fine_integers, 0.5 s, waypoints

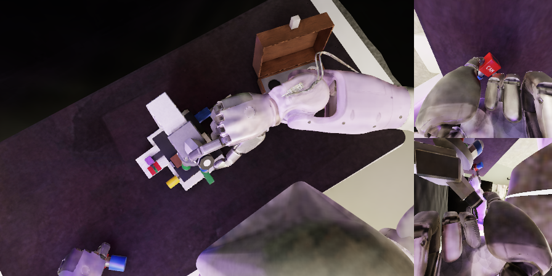R 326 -11 302, -2 75 -66, -57 -55 -61, 47, tips -60 -66 200, -55 -121 199, -28 -76 100, -9 -79 93, 10 -87 83. L 283 358 51, 16 20 -97, 76 -65 -1, 34, tips -51 75 197, -50 119 198, -23 75 103, -3 77 97, 16 85 87. Camera 247 38 952, 17 -11 -98, -54 -84 0
32553,-1083,30161,-22078,6815,3316,4677,-5980,-6601,19960,-5548,-12070,19914,-2755,-7643,9969,-881,-7912,9318,952,-8682,8276,28328,35803,5142,-27242,-12637,-3572,3420,-5107,7479,19740,-5023,11892,19811,-2262,7535,10282,-292,7723,9692,1567,8460,8715

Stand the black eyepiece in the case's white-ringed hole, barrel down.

32649,-767,29937,-22068,6832,3280,4839,-5977,-6610,19958,-5548,-12070,19914,-2758,-7648,9963,-882,-7912,9318,949,-8687,8272,28325,35815,5136,-27227,-12649,-3558,1955,-5122,7449,19750,-5017,11882,19808,-2262,7535,10282,-290,7721,9695,1566,8460,8715
